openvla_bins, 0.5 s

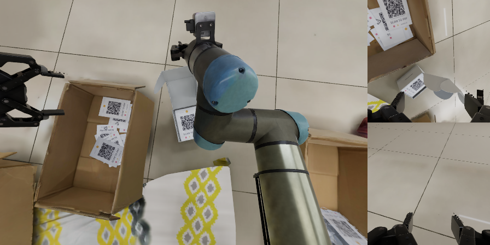R 21 -245 441, -16 -64 75, 99 -16 7, 60. L -295 -68 342, 60 -10 80, 29 -90 -33, 87. Camera 711, -1 -14 -99

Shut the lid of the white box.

115 127 161 64 141 124 174 128 128 128 128 128 128 254
